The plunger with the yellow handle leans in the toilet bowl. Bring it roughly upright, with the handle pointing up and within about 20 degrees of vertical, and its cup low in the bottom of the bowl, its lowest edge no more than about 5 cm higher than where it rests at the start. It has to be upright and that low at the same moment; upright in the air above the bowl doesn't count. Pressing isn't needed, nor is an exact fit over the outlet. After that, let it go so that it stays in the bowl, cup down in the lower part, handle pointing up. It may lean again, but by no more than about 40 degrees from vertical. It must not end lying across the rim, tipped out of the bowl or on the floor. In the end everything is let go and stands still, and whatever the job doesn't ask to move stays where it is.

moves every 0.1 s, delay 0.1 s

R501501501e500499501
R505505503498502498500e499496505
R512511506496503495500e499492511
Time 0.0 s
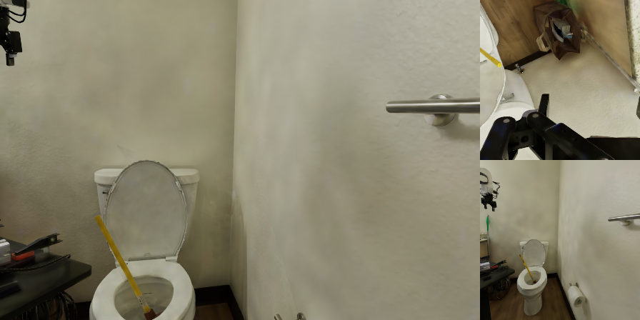C508 R314466490478593528404474511088e327419353

R520518511494506492500e498487519
R529525515491508488500e497482529
R536530521490510485500e496478538
R542533525488511482500e495474548
R547536529487512479500e495472557
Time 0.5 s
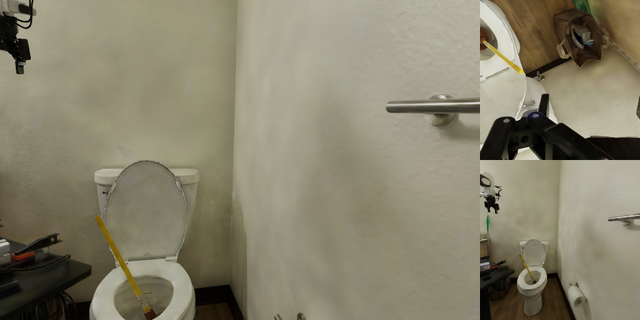C508 R323476492492598520403488520088e327415360

R551538532486512477500e496471566
R554540535486512476500e499472574
R556543538486511475500e502475582
R557545541487509474500e505479587
R557548543488507474500e509484592
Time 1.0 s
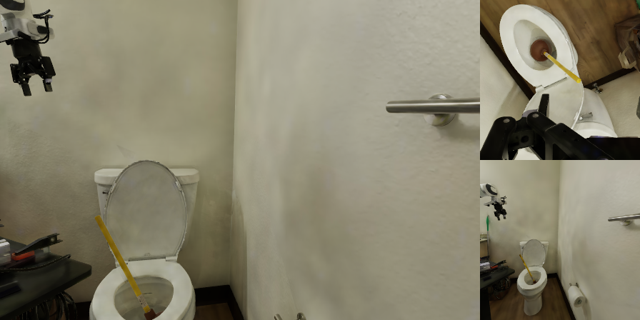C508 R343492501524597502408522532088e327407381

R555552545490505475500e514491596
R552556547491503476500e518498598
R549561549493501477500e522505599
R544566551495499479500e526513599
R538571552497497481500e529521597
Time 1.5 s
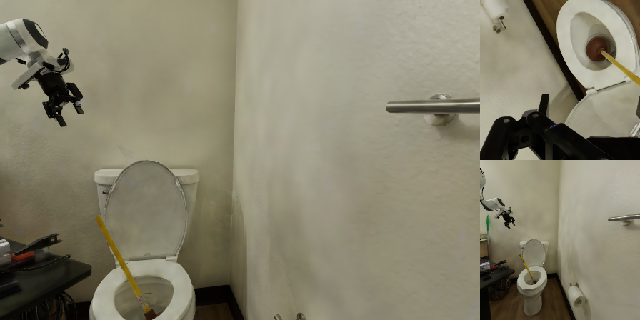C508 R363513513554584491421554529088e333406411

R531576551498495484500e532529594
R524581551500493487500e536536589
R517585549502492491500e539543583
R509588547504491494500e540548576
R502590543505491498500e540553569
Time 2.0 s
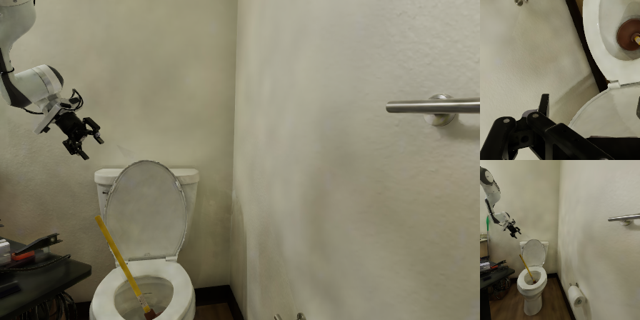C508 R372539525569573495430568520088e342414438

R495590539507491501500e540556562
R489588535507492503500e538558554
R485585531508492505500e537559547
R481581527508493507500e535558540
R478575523509494508500e532556533
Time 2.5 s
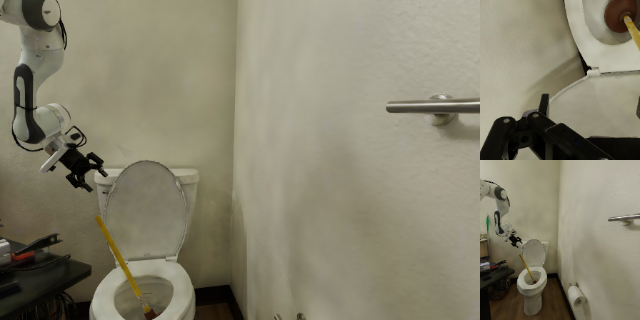C508 R369574536568572510427567514088e355434459

R477568519509496509500e529553526
R476559517508497509500e526548521
R478550515507497509500e523543516
R480540513506498508500e519536512
R485530511506499507500e516528508
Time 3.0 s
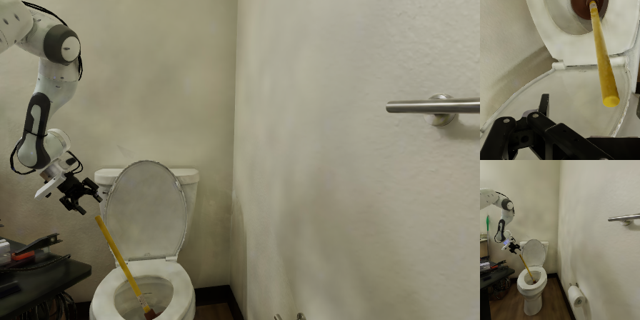C508 R361595538561577519421559514088e362449467

R490520510505500505500e512520504
R494510509503500504500e509512502
R497504509502500503500
R499500508502500502500
R500499508
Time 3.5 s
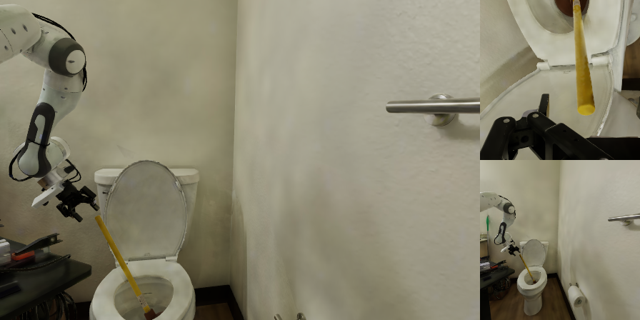C508 R358600539558578521419556515088e365454469

R500500506
R500500506
R500500506
R500500506
R500500506
R500500505
R500501503
hold
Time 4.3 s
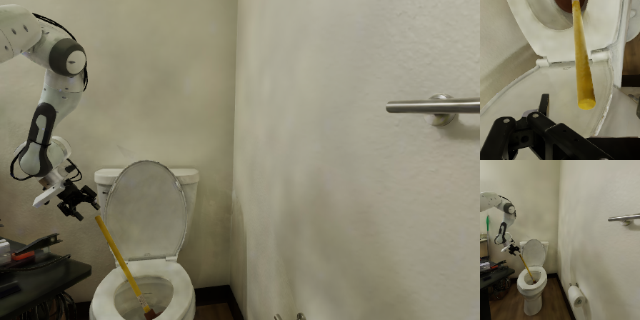C508 R358600541558579522418555516088e365455469

hold
hold
hold
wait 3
R509509503
R516518506501500501500
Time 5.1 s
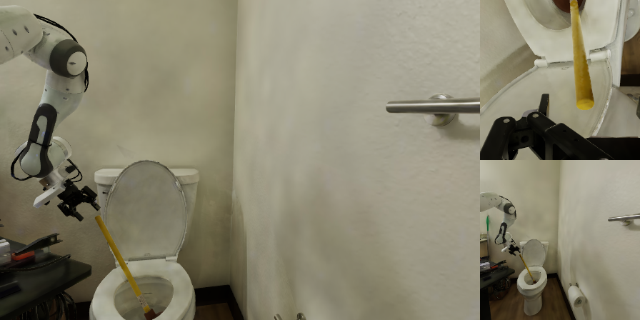C508 R358601541557579523418555516088e366456469

R520524507
R522527506
R517523505
R513519505
R509515505
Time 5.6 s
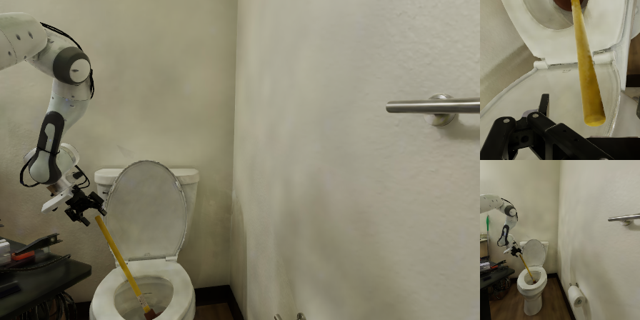C508 R364607543557579523418554517088e369460470

R508513505
R508511504
R509511504
R509510504
R508510504
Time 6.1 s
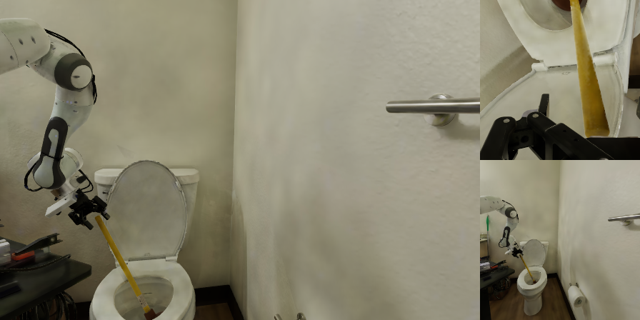C508 R366611544556579523417553518088e370464471

R507509503
R505507502499499500460
R504504501499499500460
R503503501499498500460
R503502501499498499460
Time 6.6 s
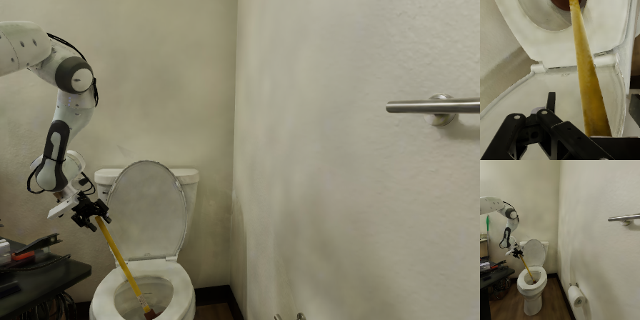C508 R367613545556580523417553518068e370466471

R503501500499498499460
R504501500498499499460
R504501500498499499460
R504501500498499499460
R503502499498499499469
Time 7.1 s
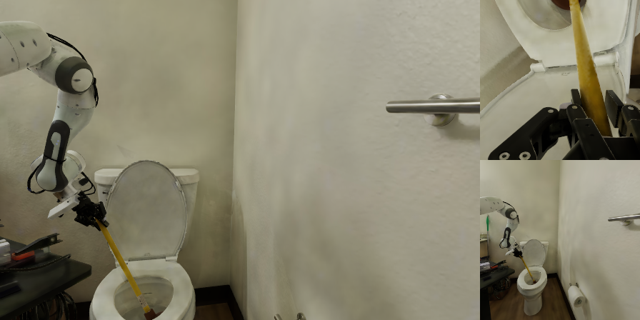C508 R367613545556579523417553518022e370466471

R503502499498499499478
R503502499498499499479
R503502499498499499479
R502502499
R502502499
R503502499
R503502499
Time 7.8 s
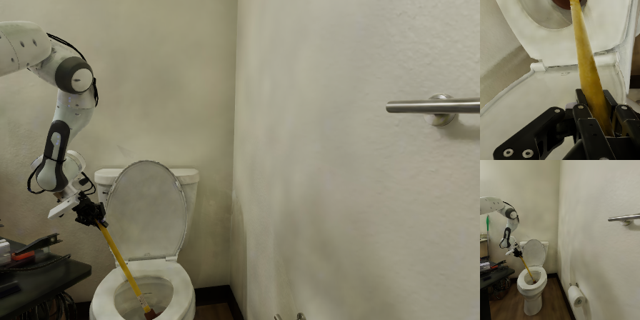C508 R367613545556579523417553517022e370466471

R503502499
R503501499
R503501498
R504501498
R504501498
R504501498
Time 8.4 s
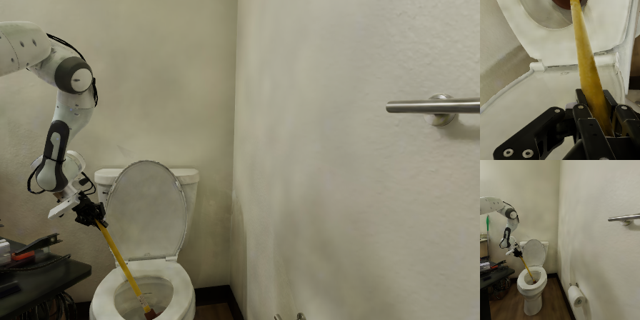C508 R367613546556579523417554516022e370466471

R504501498
R504501498
R504501498
R504501498
R504501498
R504501498
R504501498
R507492498500501501490
R510482499500501503490
R522466497501501506490
R532452495502501509490
R542446492503501513490
R547443488503500514490
R547448485503500514490
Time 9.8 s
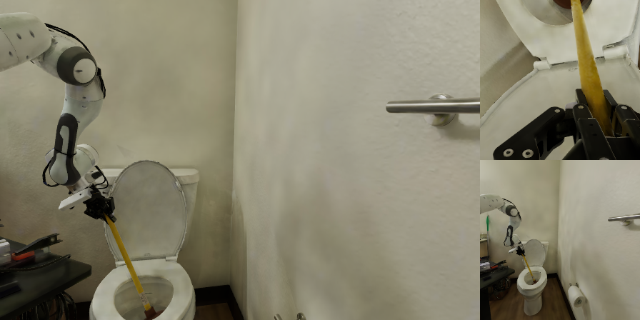C508 R379605547546585524411542519022e377460464

R544455483503500514490
R528465485502500511490
R525472487502500511490
R524475489502500512490
R526477492502500513490
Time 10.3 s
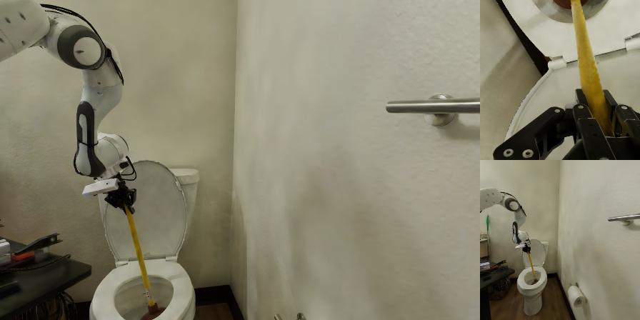C508 R395597544532591527406527521022e389453452

R530477494503500514490
R530480497503500512490
R525483499504500511490
R516490501503500509490
R508495503503499509490
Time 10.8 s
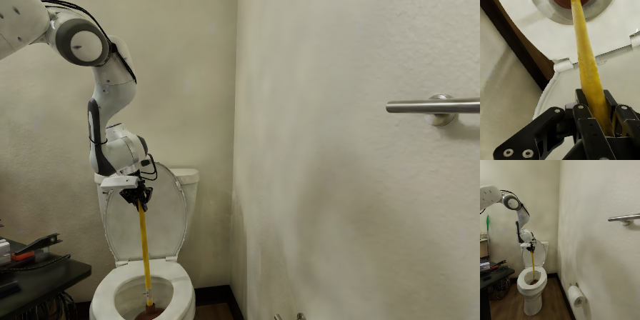C508 R408592541518594529403512523022e396453443

R501501505502499507490
R498504506502499506490
R495505507502500505490
R494505507502500504490
R493502508502500503490
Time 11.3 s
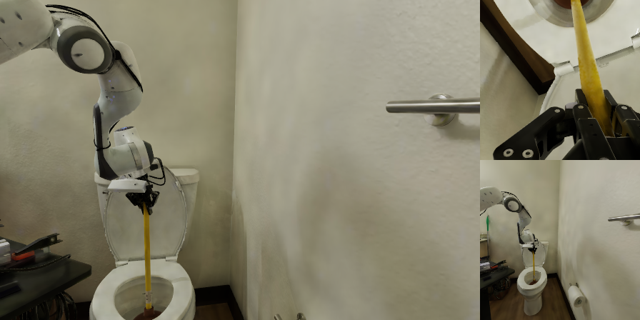C508 R412596540512595530403505523022e400458440

R493501507
R492504504
R492506503
R491508503
R491510502
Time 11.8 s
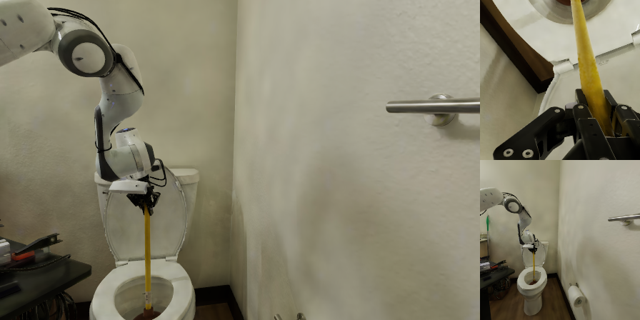C508 R413596542512594531403504523022e401459441

R491510501
R490510501
R490510500
R490510499
R490510499
R490510499
R490510499
R490510499
R490510499
R490510499
R490510499
R490510499
R490510498
R490510498500499502527
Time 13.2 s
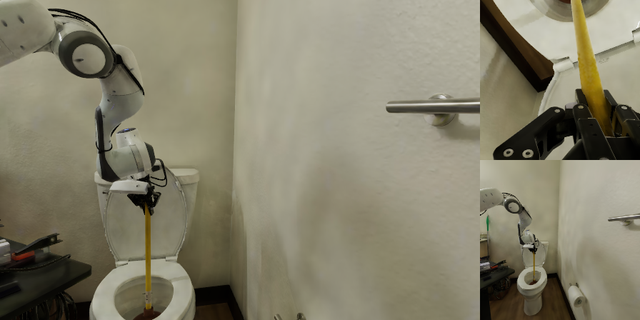C508 R413596542512594532403504524022e401460441

R490510498500499502527
R490510498500499502527
R492507499500499501519
R495502501500499500510
R496498502
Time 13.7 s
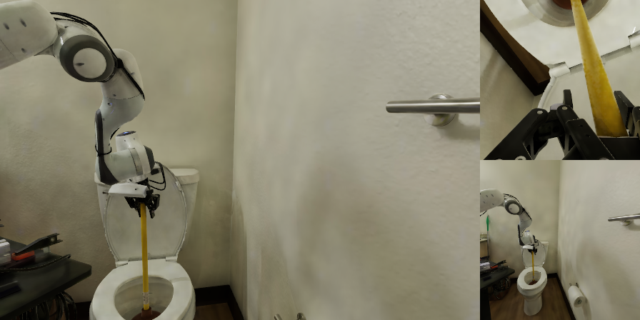C508 R411600542510595531403503523049e402462441

R497496502
R497495501
R496495501
R496496501
R496496501
R496496501
R496496501
R494483497501500500540
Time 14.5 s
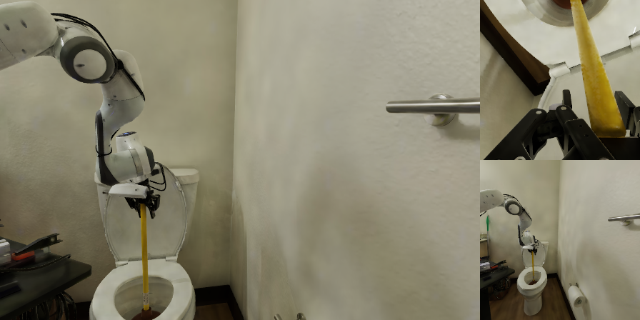C508 R412600542510595531403503523049e402462441

R493470493501500500540
R492448487500501500537
R492431479499501500529
R492418474498501500520
R493436472496500499512
